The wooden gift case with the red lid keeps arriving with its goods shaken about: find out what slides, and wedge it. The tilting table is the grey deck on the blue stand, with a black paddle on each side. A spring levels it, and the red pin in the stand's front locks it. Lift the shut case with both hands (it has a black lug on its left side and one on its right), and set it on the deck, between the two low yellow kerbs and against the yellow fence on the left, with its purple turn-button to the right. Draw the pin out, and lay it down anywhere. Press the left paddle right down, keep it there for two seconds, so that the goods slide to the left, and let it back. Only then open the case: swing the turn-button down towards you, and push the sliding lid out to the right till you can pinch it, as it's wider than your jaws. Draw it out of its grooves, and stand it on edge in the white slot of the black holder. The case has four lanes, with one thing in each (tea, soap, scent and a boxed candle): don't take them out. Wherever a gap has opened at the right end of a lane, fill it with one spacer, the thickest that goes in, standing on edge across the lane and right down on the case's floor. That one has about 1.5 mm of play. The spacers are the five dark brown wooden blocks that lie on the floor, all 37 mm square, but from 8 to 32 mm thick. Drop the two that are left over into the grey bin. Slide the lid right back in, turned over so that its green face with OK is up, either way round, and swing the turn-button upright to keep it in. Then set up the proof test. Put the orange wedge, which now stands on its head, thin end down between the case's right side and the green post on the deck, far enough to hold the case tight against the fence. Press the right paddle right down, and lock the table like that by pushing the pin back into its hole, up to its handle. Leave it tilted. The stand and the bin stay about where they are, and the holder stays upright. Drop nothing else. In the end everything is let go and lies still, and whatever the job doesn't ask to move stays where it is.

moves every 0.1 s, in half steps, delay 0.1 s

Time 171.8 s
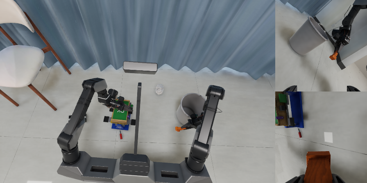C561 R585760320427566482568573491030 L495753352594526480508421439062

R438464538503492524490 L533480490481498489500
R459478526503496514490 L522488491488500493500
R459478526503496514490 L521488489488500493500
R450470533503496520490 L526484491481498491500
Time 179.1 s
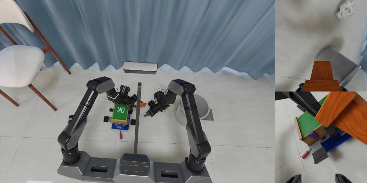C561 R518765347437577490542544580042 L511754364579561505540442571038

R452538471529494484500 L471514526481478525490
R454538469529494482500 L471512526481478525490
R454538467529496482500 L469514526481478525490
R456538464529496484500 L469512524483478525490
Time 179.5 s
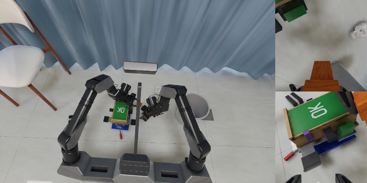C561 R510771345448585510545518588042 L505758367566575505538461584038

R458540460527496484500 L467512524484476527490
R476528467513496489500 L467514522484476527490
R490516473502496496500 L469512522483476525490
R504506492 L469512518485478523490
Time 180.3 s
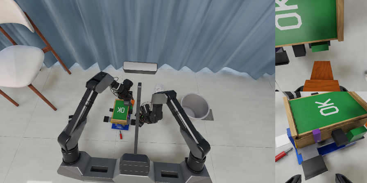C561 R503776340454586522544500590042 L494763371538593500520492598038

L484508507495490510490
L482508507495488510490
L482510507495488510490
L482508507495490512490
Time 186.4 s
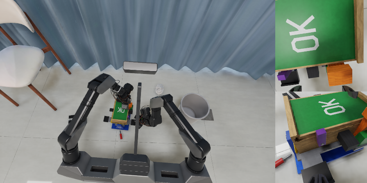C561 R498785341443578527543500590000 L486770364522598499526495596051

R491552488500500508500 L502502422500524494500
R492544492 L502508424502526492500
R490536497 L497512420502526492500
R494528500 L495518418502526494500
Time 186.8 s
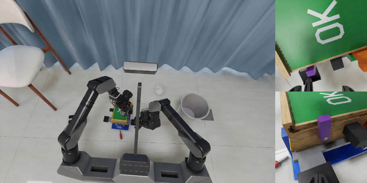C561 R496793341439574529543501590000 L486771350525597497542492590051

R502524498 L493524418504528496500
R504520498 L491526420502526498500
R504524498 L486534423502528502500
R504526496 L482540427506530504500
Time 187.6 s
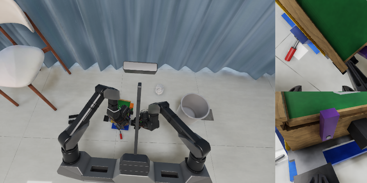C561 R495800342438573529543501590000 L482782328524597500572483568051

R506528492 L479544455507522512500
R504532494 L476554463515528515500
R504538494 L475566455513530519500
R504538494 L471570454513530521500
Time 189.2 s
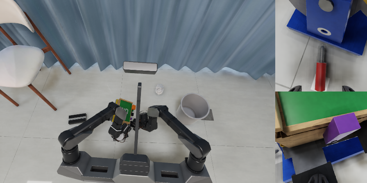C561 R493809342438573529543501590000 L470810314495598521596499528051

R506514492 L500510492
R506514492 L502506496
R506514492 L504502500
R506514492 L504500500
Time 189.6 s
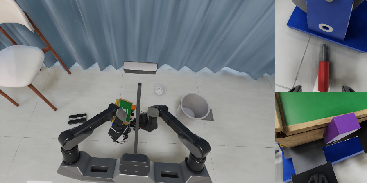C561 R493809342438573529543501590000 L469812314494597522597500525051

R506514492 L504500498
R506514492 L504500498
R506514492
R506514492
R506514492
R506514492
R506514492
R506514492
R506514492
R506514492
R506514492 L500514502500502500483
R506514492 L500526504498506500483
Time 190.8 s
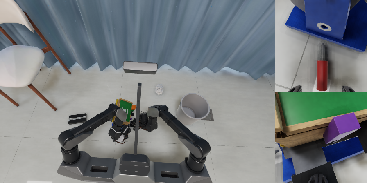C561 R493809342438573529543501590000 L470812313495597522597499524047

R506514492 L496528502496506500490
R506514492 L492518500
R506514492 L492516502
R506514492 L496516500
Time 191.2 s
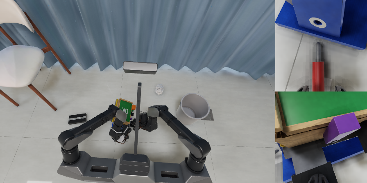C561 R493809342438573529543501590000 L471816314496597522598499520034

R506514492 L494516502
R506514492 L492518500
R506514492 L494518500
R506514492 L494518500
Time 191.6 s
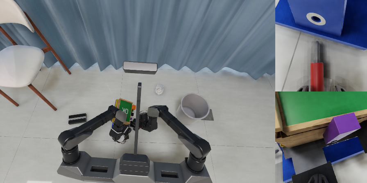C561 R493809342438573529543501590000 L471819314496597522598499520034

R506514492 L494512500
R506514492 L492506500
R506514492 L494502498
R506514492 L496502498
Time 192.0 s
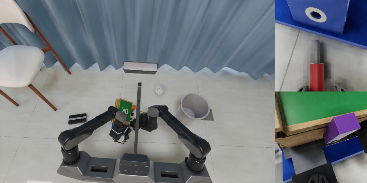C561 R493809342438573529543501590000 L471820315496598522598499520034

R506514492 L496502500
R508514492 L496502500
R506514492 L496502500
R506514492
R506514492
R506514492
R506514492
R506514492
R506514492
R506514492 L496500500500498500466
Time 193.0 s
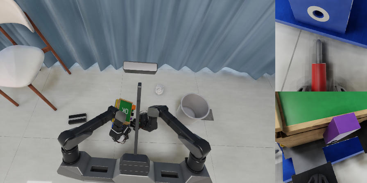C561 R493809342438573529543501590000 L470820314496598521598500521034

R506514492 L494500500500498500466
R506514492 L494500498500498500481
R506514492 L496500500500498500484
R506514492 L496488498500500500484
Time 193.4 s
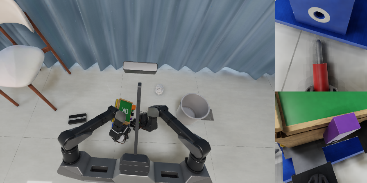C561 R493809342438573529543501590000 L470820315496598521598499521017

R506514492 L496476498500500500484
R506514492 L490474501502512500490
R506514492 L488476505506524500490
R506514494 L482480501506528500490
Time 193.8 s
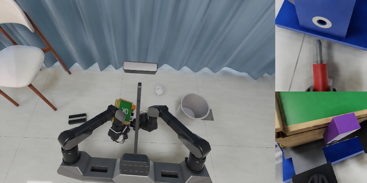C561 R493809342438573529543501590000 L469817315497597523599499515017

R506514492 L476484499504528502490
R506514492 L472484500504528502490
R506514492 L474484497504528502490
R506514492 L482490499502516502490
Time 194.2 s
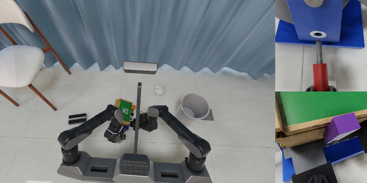C561 R493809342438573529543501590000 L466814316503596527600499494017

R506514492 L490496503
R506514492 L498498504
R508514492
R506514492
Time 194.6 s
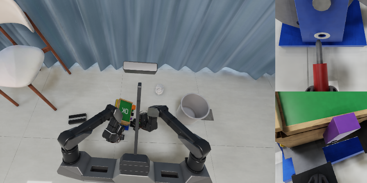C561 R493809342438573529543501590000 L464813317503596528599500490017

R506514492
R506514492
R506514492
R508514492
R506514492
R506514492
R506514492
R506514492
R506514492
R506514494
R506514492 L502502502500506500490
R506514492 L502502506502512500490
R506514492 L503502510502508500490
R506514492 L501502514
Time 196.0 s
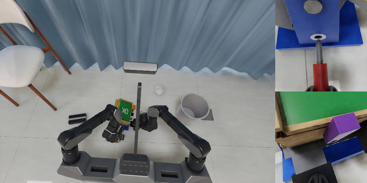C561 R493809342438573529543501590000 L464813317504596528599500484017

R506514492 L501502516
R506514492 L503500518
R506514492 L503502520
R506514492 L503502522
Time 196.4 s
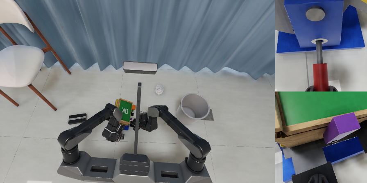C561 R493809342438573529543501590000 L464813319504596527599500483017

R506514492 L503502516
R506514492 L503500512
R506514492 L500500508
R506514492 L500500508
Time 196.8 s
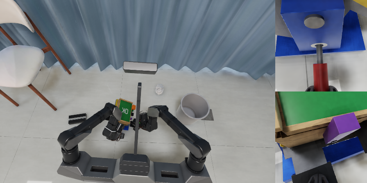C561 R493809342438573529543501590000 L464813320504596527599500483017

R506514492 L500500508
R506514492 L500500508
R506514492 L502500506
R506514492 L502500506
R506514492
R506514492
R506514492
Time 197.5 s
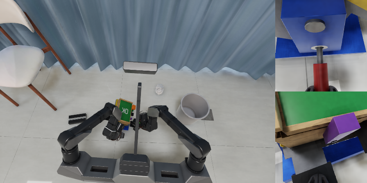C561 R493809342438573529543501590000 L464813321505596527599500483017

R506514492
R506514492
R506514492 L500500506
R506514492 L501502512502498500490
R506514492 L501502516
R506514492 L501500516
R506514492 L501500514
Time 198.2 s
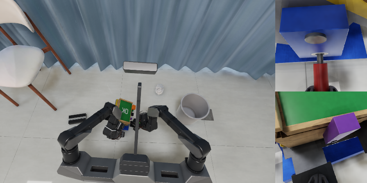C561 R493809342438573529543501590000 L465813323504596529599500484017

R506514492 L501500514
R506514492 L501502512
R506514492 L501502514
R506514492 L501502512
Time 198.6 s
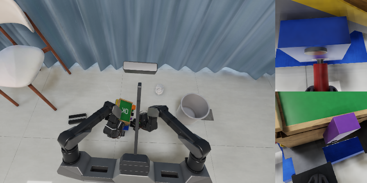C561 R493809342438573529543501590000 L465813324504596528599501484017

R506514492 L501502512
R506514492 L501502512
R506514492 L501502512
R506514492 L501502510
R506514492 L501502510
R506514492 L501502510
R506514492 L501502510
R506514492 L501502510
R506514492 L501502510
R506514492 L501502510
R506514492 L501502510
R506514492 L501502510
R508508492498500496526 L501502510502500498519
R510504491498500496526 L501502510502500498519
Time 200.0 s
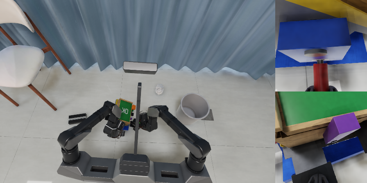C561 R493809343438573530543500590004 L465813325504596527599501484018

R509498485496498498518 L498490502502498500514
R505490480 L497476478
R511474479 L494458464
R517456485 L497444454
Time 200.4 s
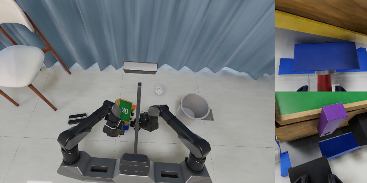C561 R496808342440574529544500590026 L464811327504595530599500486034

R516452493 L500460464496504500500
R508456508 L501482478
R502464508 L497496488
R500470504 L497498486
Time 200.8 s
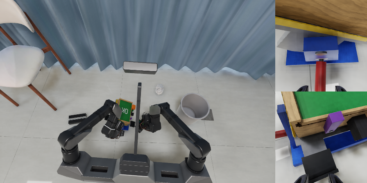C561 R500803338440575527543501590026 L464805323505595530599500485034

R500474504 L497500486
R500474506 L497500486
R500474506 L497500490
R500474506 L500500492
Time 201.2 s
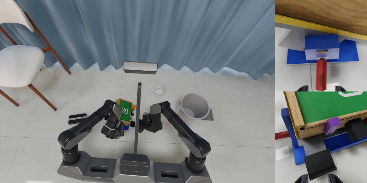C561 R501800337440575527543502590026 L464805323504595530599500485034

R498480506 L500500494
R496484508
R494488508
R494488508
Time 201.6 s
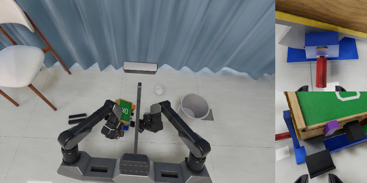C561 R502799337440575527543501590026 L464805322504596529599500485034

R492488508
R492490508
R494492506
R496494502
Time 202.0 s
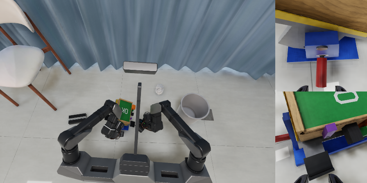C561 R502798338440575528543501590026 L464805322504596529599500485034

R498496502
hold
hold
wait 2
L497508486494494500465
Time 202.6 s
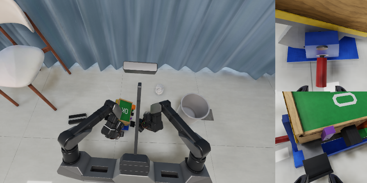C561 R502797338439574528543501590026 L464805322504596529599500485034

L494518472490488501465
L497532478488492501480
L501538490490498501500
L502526502
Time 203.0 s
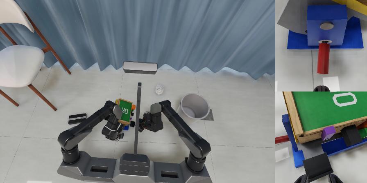C561 R502797338439574528543501590026 L463808317502597522599500489000

L499520510
L499520514
L499514520
L501508520
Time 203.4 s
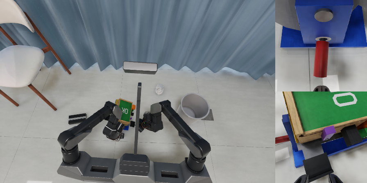C561 R502797338439574528543501590026 L463812318502598521599500490000

L501504516
L503500522
L501500524
L501500522
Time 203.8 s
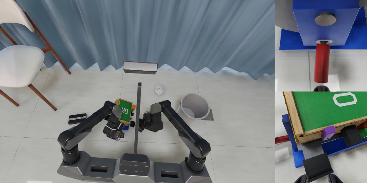C561 R502797338439574528543501590026 L463813319502598520599500489000

L503500520
L503502520
L503502520
L503500518
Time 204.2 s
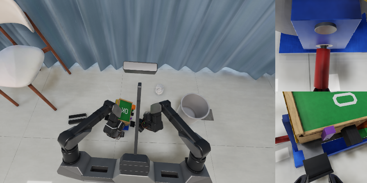C561 R502797338439574528543501590026 L463813320502598519599501489000

L503500518
L503500518
L503500518
L503500518
L503498516
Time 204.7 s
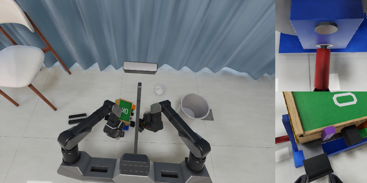C561 R502797338439574528543501590026 L463813320502598519599500489000

L503498516
L503498514
L503498514
L503498514
L503498512
L503498512
L503498512
L501498512
L501498510
L501498510
L503498512
L501498512
L501498512
L501498510
R486520505502500500475 L503498510
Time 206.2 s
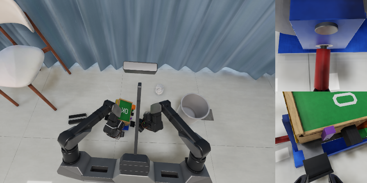C561 R502797338439574528543501590026 L463813320502598519599500488000

R474536509502500498475 L503498512
R472540508502500498488 L501498512
R480528499 L501498512
R484524499 L501498512
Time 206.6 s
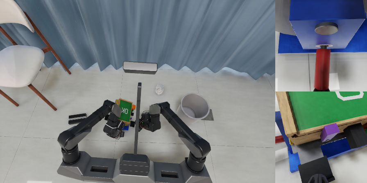C561 R498802340439574529543500590000 L463813320502598519599500488000

R486524501 L501498510
R486522503 L503498512
R490520501 L503498512
R494516498 L501498510
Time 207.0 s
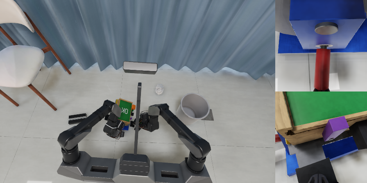C561 R495806341439574529543500590000 L463813320502598519599500488000

R496514498 L501498512
R496514498 L503498512
R496512498 L503498512
R498512498 L503498514
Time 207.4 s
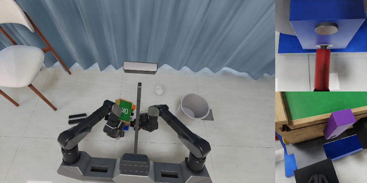C561 R494808341439574529543500590000 L463813320502598519599500488000

R498510498 L503498516
R498510498 L503498516
R498510498 L501498510
R500510498 L499498510
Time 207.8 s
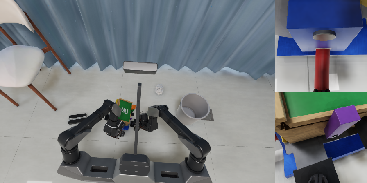C561 R494809341439574529543500590000 L464813321503598519599500489000

R500508498 L499498510
R500506496 L499498510
R500506496 L499498510
R502506498 L499498510
R502504498 L499498510
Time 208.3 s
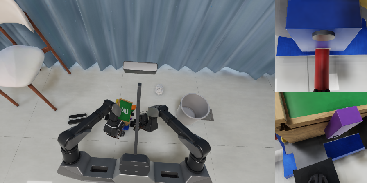C561 R494809341439574529543500590000 L464813321503598519599499489000

R502504498 L499500510
R500504496 L499500510
R500502498 L498498508
R502502498 L499498510
